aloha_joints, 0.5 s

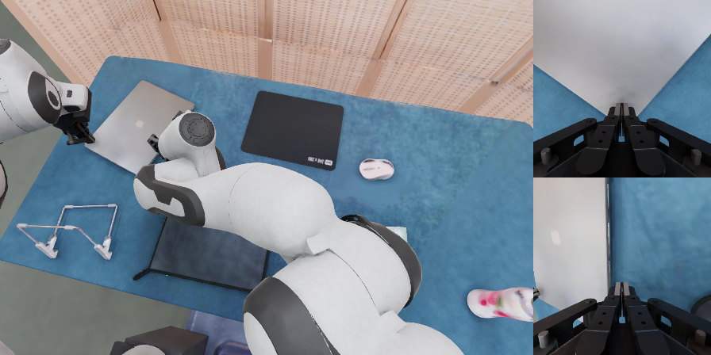R joints 31 60 22 -80 2 166 6, 535 385 39, 14 54 -83, -21 -81 -55, 1. L joints 30 38 5 -103 -4 140 60, 536 623 44, 0 0 -100, -92 -39 0, 1. Camera 228 12 786, 38 9 -92, 23 -97 0
[0.532, 0.661, 0.082, -1.794, -0.077, 2.449, 1.040, 0.01, 0.542, 1.050, 0.391, -1.402, 0.033, 2.903, 0.099, 0.01]

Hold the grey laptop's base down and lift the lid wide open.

[0.535, 0.686, 0.078, -1.780, -0.079, 2.463, 1.044, 0.00, 0.555, 1.082, 0.386, -1.355, 0.030, 2.888, 0.102, 0.00]
